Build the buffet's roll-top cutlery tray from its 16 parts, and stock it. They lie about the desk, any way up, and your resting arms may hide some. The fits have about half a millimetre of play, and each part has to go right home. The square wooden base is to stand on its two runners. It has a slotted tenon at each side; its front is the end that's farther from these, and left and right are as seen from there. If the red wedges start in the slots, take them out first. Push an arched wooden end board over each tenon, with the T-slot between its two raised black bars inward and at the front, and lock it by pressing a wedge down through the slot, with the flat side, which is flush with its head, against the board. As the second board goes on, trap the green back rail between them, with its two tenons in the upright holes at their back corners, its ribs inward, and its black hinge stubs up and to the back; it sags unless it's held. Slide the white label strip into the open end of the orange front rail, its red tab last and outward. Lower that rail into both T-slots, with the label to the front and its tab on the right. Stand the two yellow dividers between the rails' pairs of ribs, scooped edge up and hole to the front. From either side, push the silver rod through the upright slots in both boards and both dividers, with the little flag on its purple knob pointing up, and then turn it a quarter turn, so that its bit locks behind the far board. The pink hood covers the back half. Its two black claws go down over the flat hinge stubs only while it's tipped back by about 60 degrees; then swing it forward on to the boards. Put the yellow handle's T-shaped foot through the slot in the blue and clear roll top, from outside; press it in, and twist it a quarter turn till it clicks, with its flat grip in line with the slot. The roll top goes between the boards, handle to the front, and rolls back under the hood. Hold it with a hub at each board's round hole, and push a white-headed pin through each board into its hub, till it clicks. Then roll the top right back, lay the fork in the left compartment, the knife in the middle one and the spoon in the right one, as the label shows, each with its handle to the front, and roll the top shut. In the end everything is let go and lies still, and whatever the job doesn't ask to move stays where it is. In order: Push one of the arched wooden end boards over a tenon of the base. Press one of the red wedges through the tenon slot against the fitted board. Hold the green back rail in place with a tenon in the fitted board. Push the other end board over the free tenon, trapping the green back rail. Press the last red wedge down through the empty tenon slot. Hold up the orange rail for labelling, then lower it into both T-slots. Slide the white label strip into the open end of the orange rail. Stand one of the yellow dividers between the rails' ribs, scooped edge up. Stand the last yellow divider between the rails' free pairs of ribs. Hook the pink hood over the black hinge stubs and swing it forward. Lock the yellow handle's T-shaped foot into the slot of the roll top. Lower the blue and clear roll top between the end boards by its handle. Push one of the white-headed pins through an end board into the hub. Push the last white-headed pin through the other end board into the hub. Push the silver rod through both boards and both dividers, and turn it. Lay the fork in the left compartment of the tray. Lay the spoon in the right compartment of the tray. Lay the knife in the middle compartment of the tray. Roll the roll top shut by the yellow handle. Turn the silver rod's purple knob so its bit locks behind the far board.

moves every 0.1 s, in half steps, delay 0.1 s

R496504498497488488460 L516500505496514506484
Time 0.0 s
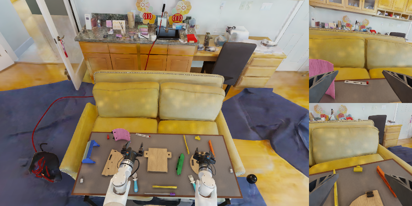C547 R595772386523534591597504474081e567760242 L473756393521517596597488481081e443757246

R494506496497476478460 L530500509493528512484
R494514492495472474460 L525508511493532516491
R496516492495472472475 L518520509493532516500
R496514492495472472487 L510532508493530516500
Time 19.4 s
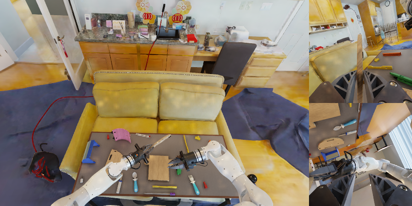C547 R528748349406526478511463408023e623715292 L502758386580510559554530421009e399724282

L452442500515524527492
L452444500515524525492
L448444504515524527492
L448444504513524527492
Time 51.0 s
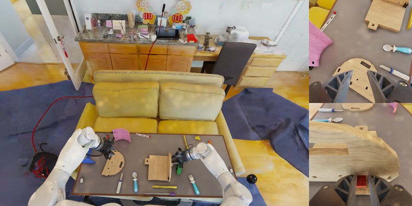C547 R537801376428570503503500600016e610729301 L437763376540591514533500406025e393695288

R502502500500500500513
R502502500500500500510
hold
hold
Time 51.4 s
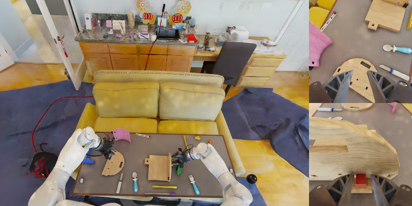C547 R538802376429570503504500600027e611729301 L437763376540591514533500406025e393695288

hold
R506490500
R516482499
R534464500
R546452500
R552462498498510490540
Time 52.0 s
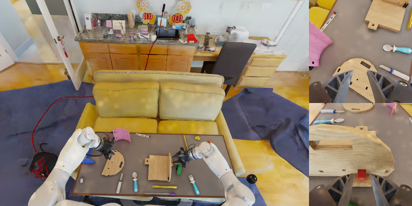C547 R543797376428570503504500600027e613727299 L437763376540591514533500406025e393695288

R550480494495520482540
R546488490497520478539
R545492486497518478520
R526494491499510488508
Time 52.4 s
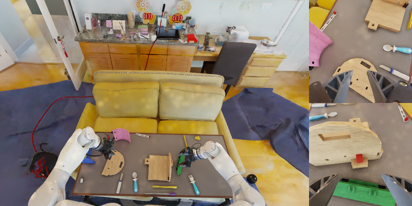C547 R553793375439579509517501599075e619722294 L437763376540591514533500406025e393695288

R522494493498510490500
R526498491495512488500
R528496495499512488500
R520496497500508490500
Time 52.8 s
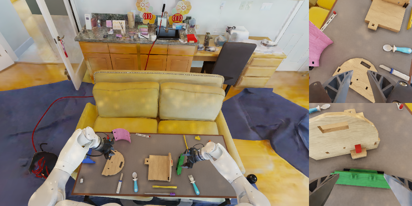C547 R559792373447584513526501597079e622719291 L437763376540591514533500406025e393695288

R512504495498506494500
R508510498500504496500
R510514498500504496500
R510516496498504494500
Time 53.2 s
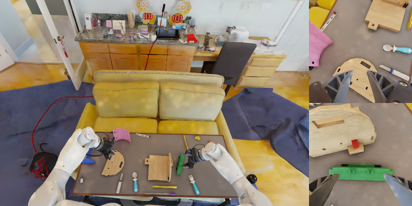C547 R562793373451586515530500595079e623718289 L437763376540591514533500406025e393695288

R510516496498504494500
R506512496
R502508496
R502504498
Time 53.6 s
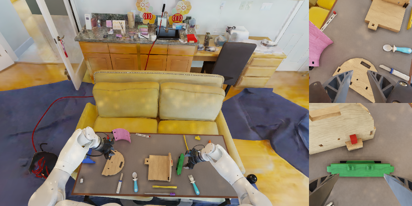C547 R563795373454587515532500595079e623718289 L437763376540591514533500406025e393695288

R502504498
R500504498
R500504498
R500504498
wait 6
R488522503
R476544507
R474548503
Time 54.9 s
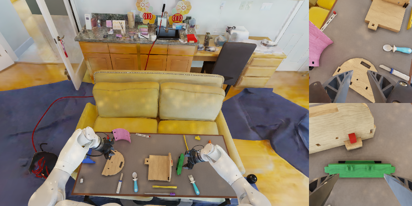C547 R562798373454587516532500595079e622719290 L437763376540591514533500406025e393695288

R482538505
R488526505
R490518502
R496510502
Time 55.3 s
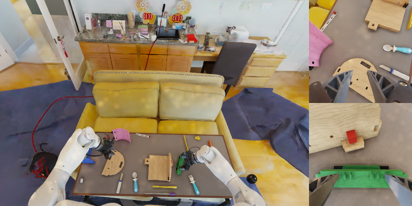C547 R558805374454588515532500595079e620723292 L437763376540591514533500406025e393695288

R496506502
R498504500500502500460
R500502500500502500460
R498502496498500500460
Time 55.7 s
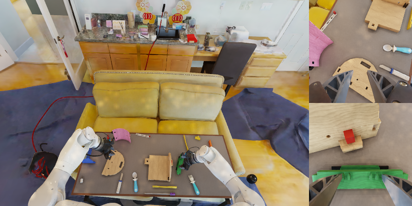C547 R558806375454588516533500595064e619724292 L437763376540591514533500406025e393695288

R498502496500500500460
R498500496500500500460
R498500496500500500460
R500482496
